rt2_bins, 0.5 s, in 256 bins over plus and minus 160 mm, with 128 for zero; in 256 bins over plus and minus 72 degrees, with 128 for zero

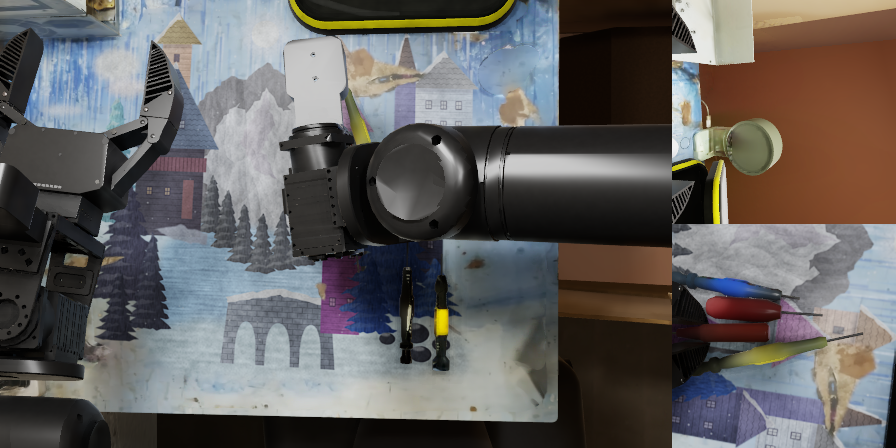R 332 43 19, 0 0 -100, 3 -100 0, 15. L 476 211 224, 95 -20 -26, -20 -98 1, 94. Camera 305 -17 853, 0 9 -100, -9 -99 -9

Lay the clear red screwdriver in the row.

0 127 127 136 128 128 128 255 128 128 128 128 128 128 0
